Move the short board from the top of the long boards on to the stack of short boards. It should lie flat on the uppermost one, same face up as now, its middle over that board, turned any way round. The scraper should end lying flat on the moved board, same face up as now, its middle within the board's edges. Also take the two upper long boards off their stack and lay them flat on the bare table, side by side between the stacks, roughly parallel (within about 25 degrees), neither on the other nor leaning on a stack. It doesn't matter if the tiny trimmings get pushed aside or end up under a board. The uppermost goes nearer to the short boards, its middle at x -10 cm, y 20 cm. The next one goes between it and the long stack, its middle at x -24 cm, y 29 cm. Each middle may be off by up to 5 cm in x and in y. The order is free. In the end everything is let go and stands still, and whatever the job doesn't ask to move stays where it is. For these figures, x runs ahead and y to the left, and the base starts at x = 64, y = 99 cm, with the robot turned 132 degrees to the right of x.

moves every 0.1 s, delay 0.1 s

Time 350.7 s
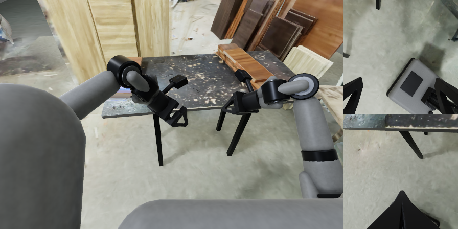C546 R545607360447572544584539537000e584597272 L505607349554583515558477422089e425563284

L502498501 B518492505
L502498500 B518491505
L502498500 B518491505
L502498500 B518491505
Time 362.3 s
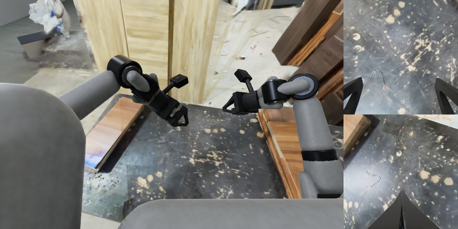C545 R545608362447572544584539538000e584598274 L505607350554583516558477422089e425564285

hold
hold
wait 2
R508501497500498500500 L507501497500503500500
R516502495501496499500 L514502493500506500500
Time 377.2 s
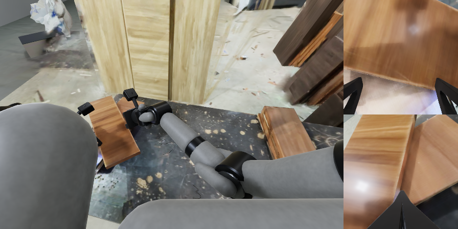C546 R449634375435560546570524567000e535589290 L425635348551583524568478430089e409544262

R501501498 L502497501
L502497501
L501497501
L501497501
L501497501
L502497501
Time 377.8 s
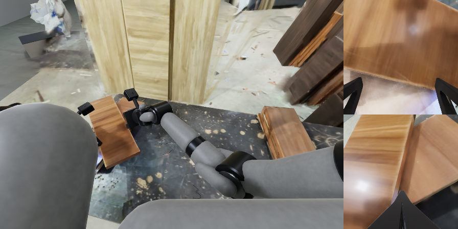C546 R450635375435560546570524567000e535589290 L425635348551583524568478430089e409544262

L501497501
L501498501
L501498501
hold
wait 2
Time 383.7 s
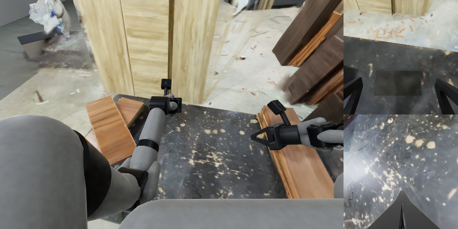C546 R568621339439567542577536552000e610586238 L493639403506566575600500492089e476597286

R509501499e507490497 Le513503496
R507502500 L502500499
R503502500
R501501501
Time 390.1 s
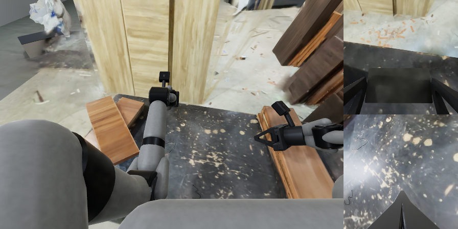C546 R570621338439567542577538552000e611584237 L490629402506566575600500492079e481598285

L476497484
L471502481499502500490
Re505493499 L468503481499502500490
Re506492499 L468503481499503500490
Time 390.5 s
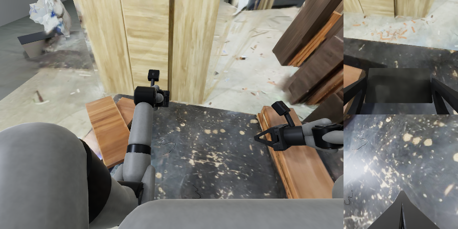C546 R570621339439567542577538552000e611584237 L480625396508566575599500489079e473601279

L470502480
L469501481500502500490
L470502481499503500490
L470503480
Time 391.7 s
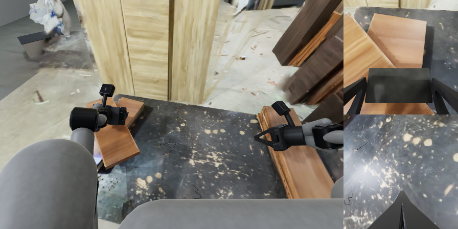C546 R570621339439567542577538552000e614580237 L441626373514567573598500481079e447605257

L476513483500503500490
L486512489
Re504493500 L495513496
Re505492500 L500514501
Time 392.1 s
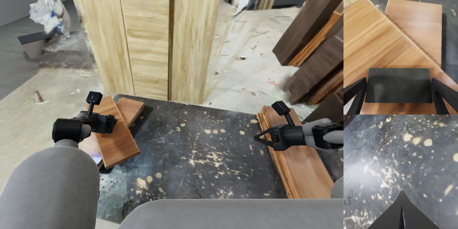C546 R570621339439567542577538552000e614580237 L432629368515567573598500480079e444605251

L501512501
L501510499
L502503501501501500514
L502501502501501500512
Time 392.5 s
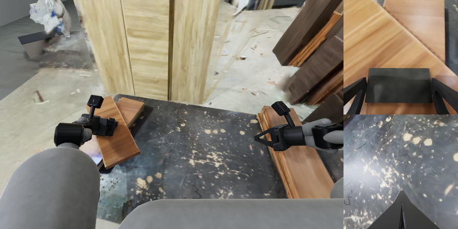C546 R570621338439567542577538552000e615578237 L432633368516567573598500479079e444605250

L500501501500500500511
hold
hold
hold
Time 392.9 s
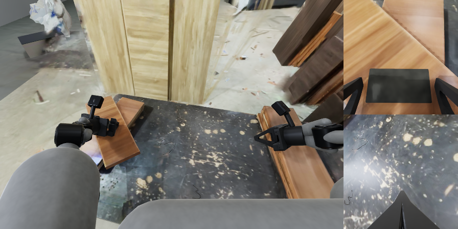C546 R570621338439567542577538552000e615578237 L432633368516566573598500478088e444605250

hold
L502487501
L502473500
R505500499500502500500 L515469497501505500500
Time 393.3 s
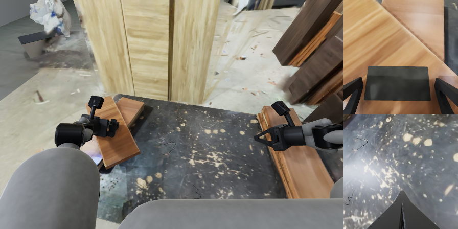C546 R570621338439567542577538552000e615578237 L433633367516568572598499479088e444605250

R510500497 L525473495500510500500
R511501496499502500500e502495493 L528483492498510500500
R510503495498502501500e501496493 L530492490498511500500
R511503495499502500500 L535497489499513500500
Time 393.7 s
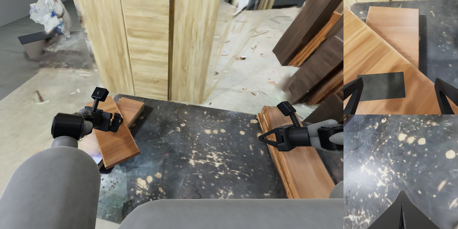C546 R574621338441567544579537549000e615578235 L441623365523568570595500468088e440603250

R513502495 L537501487498513500500
R507502495499501501500 L525501491498508500500
R509502496499502500500 L523498492499508500500e489492498
R511501496499502500500 L530499489498511500500e486490499
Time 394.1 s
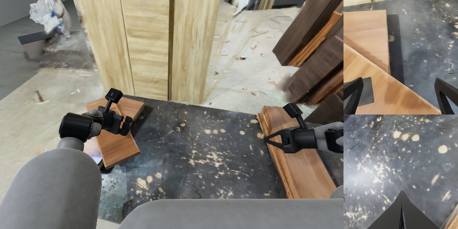C546 R579621337442567546580537547000e615578233 L453623362533569564589499455088e437601248

R514502495498502500500 L536499488498513500500
R509503495 L523498493499508500500
R508503495499501500500 L523497493499508500500
R511502494499502500500 L531496491499511500500
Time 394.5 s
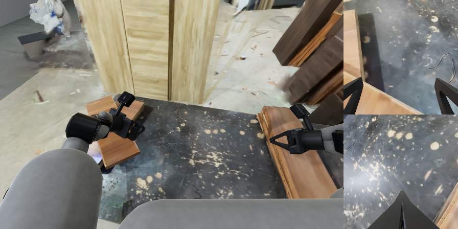C546 R583621336443568547581537545000e614578231 L464624357541572557583497444088e434599248

R514503494498503500500 L538496489499514500500
R509503495 L522496493500508501500e489489506
R509502495499501501500 L522495494500508501500e489488508
R512502495499502501500 L528496493500510501500
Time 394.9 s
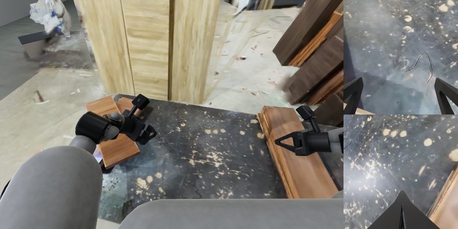C546 R587622335445568548583538542000e613578229 L476625353549573548573495432088e431596250

R515503495499503500500 L536495491499512500500
R508502496e494508497 L521495495500507500500
R508502496499501500500e494508498 L519494496501507501500
R510501496499502501500 L527497493500509501500e494488515
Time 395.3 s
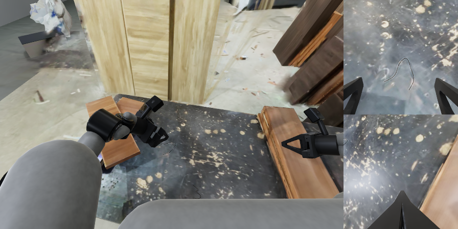C546 R593623333446569549584538538000e612580227 L488624350555574540564493424088e429593254

R512499496 L536497490499511500500e495487519
R510501496499502500500 L519496497500506501500
R508503495 L518495498500505501500
R511502495498502500500 L527498493499507501500
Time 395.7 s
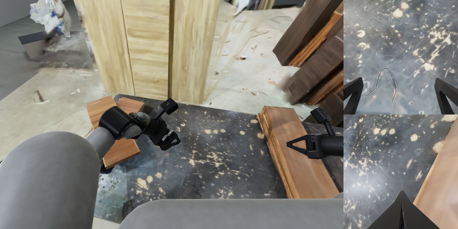C546 R596622333447568551585539537000e611581226 L500624345559574531554492416088e428590259

R515502495498503500500e495506498 L534498491499508500500
R509502496e494508499 L519497498500504501500
R509501497499502501500 L518496498500504501500e502491516
R510500497 L526498495500505501500e504491519
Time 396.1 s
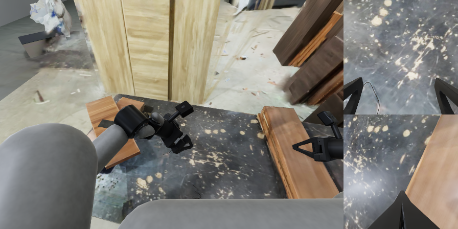C546 R601623331449569551586539533000e610582225 L511625342562575523546490412088e430589265

R514500496499502500500 L535497490499508500500
R509501496 L522495497500505500500
R508502496499502500500e495506499 L520495499500503500500
R511502495e494507499 L526498495499504501500
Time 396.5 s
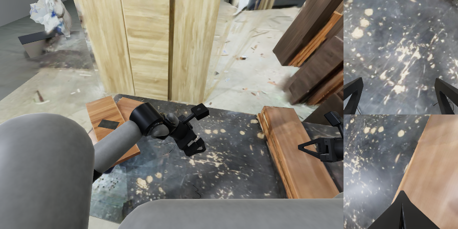C546 R606623330450569552587539531000e609582225 L522624338563576517538488408088e433587272

R513500496499503500500 L536498489498507500500
R508499498 L523496497500504500500
R510499498499502500500 L521496499501503500500
R513500497 L527499494499503501500e516498515
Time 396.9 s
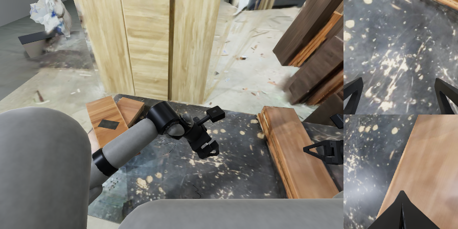C546 R610624329452570553588539528000e608584224 L533624335564576510531486406088e440588277

R515501495499503500500 L536498489498505500500e522498518
R508501497e495506501 L523495495500503500500
R508502496e495506501 L522496496500502500500
R509500496499502501500 L527500493499503501500
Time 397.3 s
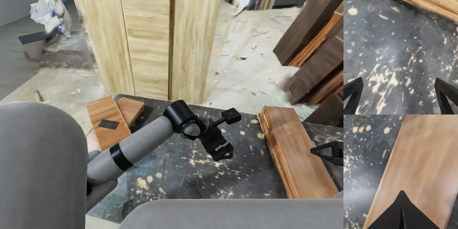C546 R615624328454571554589539525000e608584224 L544624331565576505526484405088e446589282

R513499497 L536498490499504500500
R510499498 L523495497
R509501497499502500500 L523496497500502500500
R511500498499502500500 L528500494499502501500
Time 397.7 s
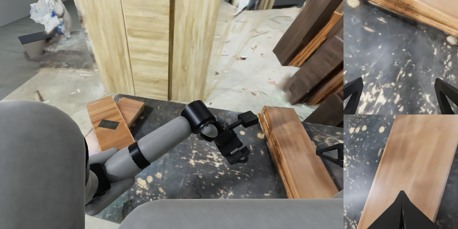C546 R619625326455570555589540522000e607585224 L555624328565576501522482404088e455590285

R514500497499503500500 L536498490499503501500
R509500497e496505502 L524495495e518496509
R508499497e496505503 L523497496500502500500e517495509
R510499497500502501500 L528499493499503500500
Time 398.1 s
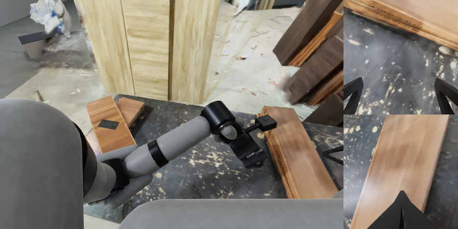C546 R624625325457571555590539519000e607585224 L566625324563577497519481404088e465590288

R512500497499503501500 L537496490499504499500
R509501498 L526493494
R509500498499501500500 L524496496500502499500
R511500497500502500500 L529500494499502500500
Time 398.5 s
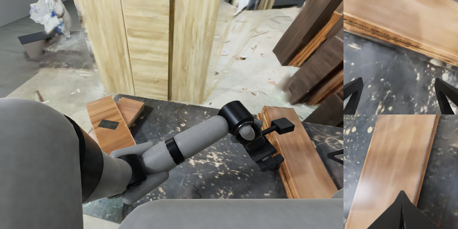C546 R628626324458571556590540516000e607585224 L577625321563577492515478404088e474589291

R513501497499502500500 L536499490499503500500
R508501498 L526494494
R505508499500501500500e496506503 L517504497500502499500
R504514499e494508503 L512514499e507496502
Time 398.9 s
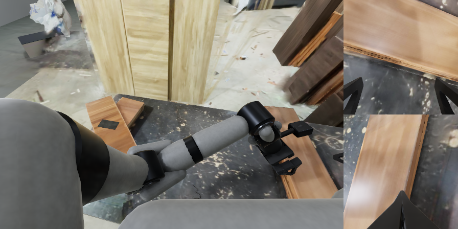C546 R632626323460572557591540513000e607585225 L587625318563577489512477403088e483587292

R502516499 L510516497
R502512499 L510510497
R501507500 L510502499500501498500
R501507500 L505505499
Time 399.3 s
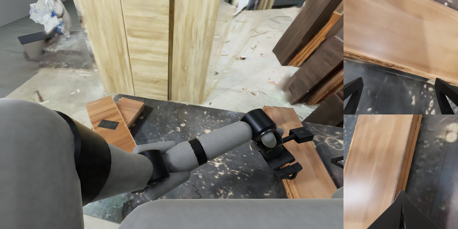C546 R634632323460572557591540513000e606587225 L591631317562578488511476403088e485587292

R500507501 L501507501
R500508500 L501507500
R500507501 L501507499
R500507501e495506504 L501507499
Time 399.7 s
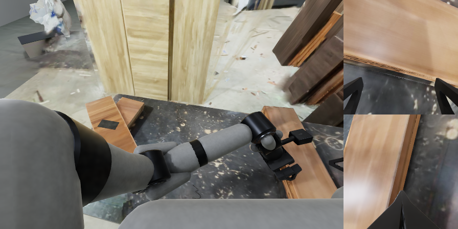C546 R634635323459571557590541513000e605588225 L591634317562577488511477403088e486587292

R500507501e495507504 L501507500
R498503501 L501504500
R498500501
hold
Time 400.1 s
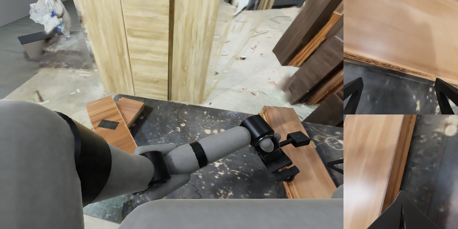C546 R634637323460572557591540513000e604589226 L591636317562578488511477403088e486587291

hold
hold
hold
hold
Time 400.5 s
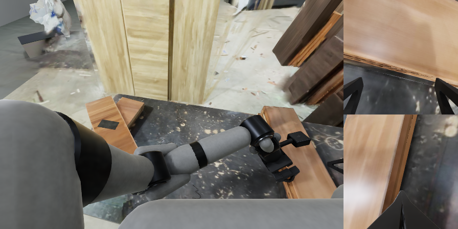C546 R634637323460572557591540513000e604589226 L591636317562577488510477403088e486587291

hold
R496501501 L505500497
R493501502 L511501495
R490501502 L514500496
R489500502 L513498499
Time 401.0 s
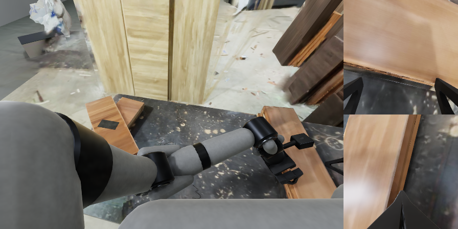C546 R632637323459571557590541514000e603590226 L594637315562577487510476403088e488587291

R488500501499500501500 L512496500
R487501501 L511495498501499499500
R483501501499498504500 L512490496500500497500
R476501502500496506500 L515485493500502495500
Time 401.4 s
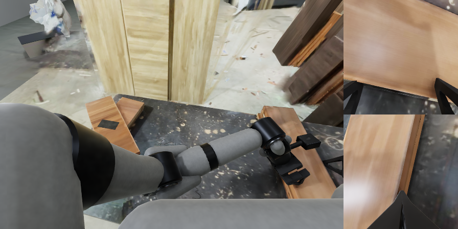C546 R630637324461572557591539512000e602591226 L598637315562577488511476403088e492587290

R473499503501495508500 L518480492500503494500
R470498505502494509500 L521475492500503492500
R470490504501494509500 L521468491500503492500
R470482504501494508500 L520461491500503492500
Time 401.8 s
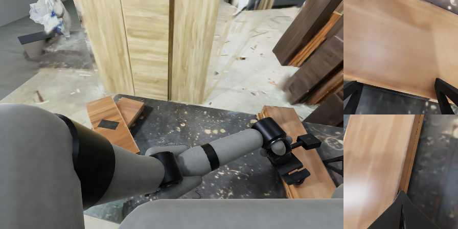C546 R630637324462572557591539512000e602591226 L598637315562578489511477403089e492586290

R468468506502493508500 L517448493500503492500
R466459510504493507500 L516438495500503491500
R453469514504492507500e495505505 L504450498500502491500
R441484517504492507500 L494465501500501492500
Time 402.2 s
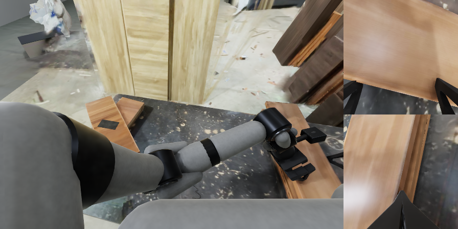C546 R628628324462573558592539511000e602591226 L596628316562578489512477403090e491586291

R437494516503492508500 L490474501499501493500
R437495515503493509500 L491475500499501492500
R438491517504493508500 L492473498499501491500
R436491517504492508500 L491475498499502492500
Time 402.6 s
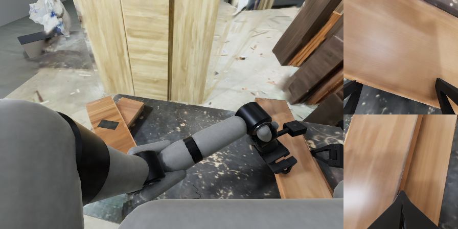C546 R615628329462572558592538512000e598596228 L584628321561579492517477404090e481588291

R435492515504492508500 L491477497499502493500
R434491515504492508500 L490477496499502492500
R435491514504492508500e490508506 L491477495498502492500
R435491513504492508500e490507505 L492478494498503492500
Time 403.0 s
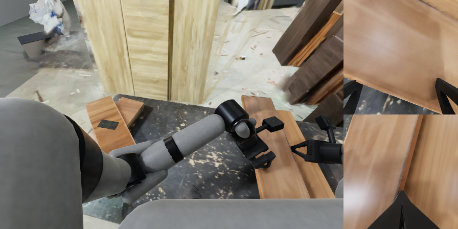C546 R601629334462572559592537513000e592601230 L570629326560580496523478405090e471589291

R434491511504492508500 L492479493498503492500e477494501
R434490510504492508500 L493479493498503491500e477493501
R435489510504492508500 L494479494499503491500
R434489510505492508500 L494478495500503491500
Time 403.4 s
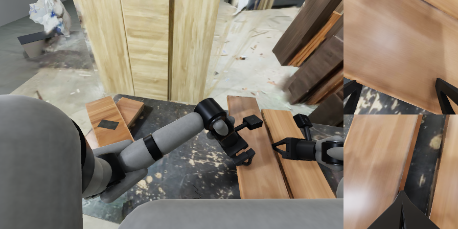C546 R587631337462571559592537515000e587604232 L557630329558581497527478406090e460587290

R436489509505493508500e490505504 L496479492499503490500
R436490507504493508500e492504503 L497480492498503490500
R435490506504492508500 L497480492498503490500
R436490505504492509500 L498481490498503490500
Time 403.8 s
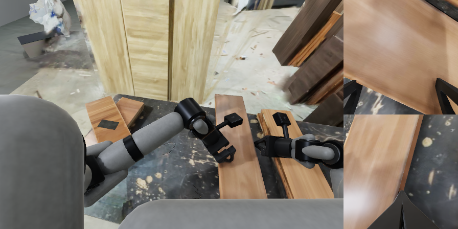C546 R573633341463570560592535516000e582607234 L543632332556583501532479408090e450586287

R437489505504493509500 L499480491499503489500
R437489505504494508500 L499480490499503489500
R438489503504494508500e495501503 L501481489498504489500
R439489502504494508500e498500502 L502481488498504489500
